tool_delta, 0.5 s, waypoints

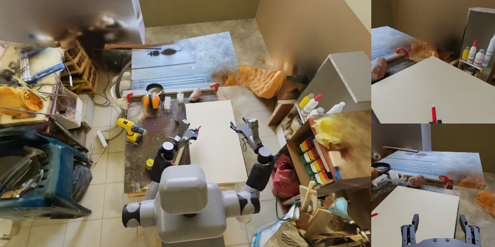R 275 1077 604, -35 26 90, 93 3 36, 70. L 38 1174 600, 61 42 68, 76 -7 -64, 6. Camera 1260, -2 87 48, 100 3 0

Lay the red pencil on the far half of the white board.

L524563615478498509494
